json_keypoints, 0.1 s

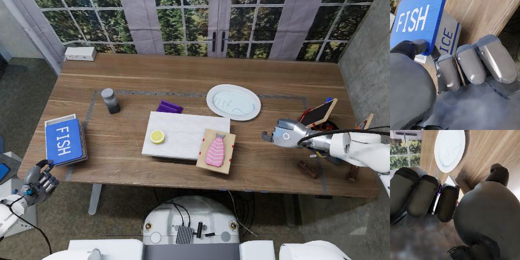R 430 -315 199, 63 -14 -77, -42 -89 -19, 69, tips -66 -119 237, -66 -203 237, -25 -143 134, -4 -144 128, 9 -151 122. L 371 512 116, 88 -46 -10, -9 4 -100, 4, tips -74 152 217, -73 163 217, -40 140 131, -21 144 128, -4 149 121. Camera -2 -2 986, 50 -2 -86, -1 -100 1
{"right": {"points": [355.4, -298.4, 291.7, 449.3, -275.5, 207.7, 411.5, -354.3, 191.1], "thumb": [-65.6, -119.4, 237.4], "index": [-65.9, -203.1, 237.3], "middle": [-25.5, -143.4, 134.4], "ring": [-3.6, -143.8, 127.7], "little": [9.5, -151.0, 121.8]}, "left": {"points": [264.9, 567.1, 127.7, 370.0, 512.9, 103.8, 372.2, 512.0, 127.9], "thumb": [-74.0, 151.8, 216.5], "index": [-73.3, 162.6, 217.5], "middle": [-40.2, 140.1, 131.2], "ring": [-20.7, 144.4, 128.1], "little": [-4.4, 148.8, 121.1]}}

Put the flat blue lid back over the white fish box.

{"right": {"points": [353.6, -321.1, 292.9, 453.6, -300.4, 215.0, 412.4, -379.7, 194.9], "thumb": [-65.5, -119.7, 237.4], "index": [-65.9, -203.0, 237.3]}, "left": {"points": [276.7, 590.8, 126.0, 382.1, 536.8, 104.2, 384.1, 536.3, 124.1]}}
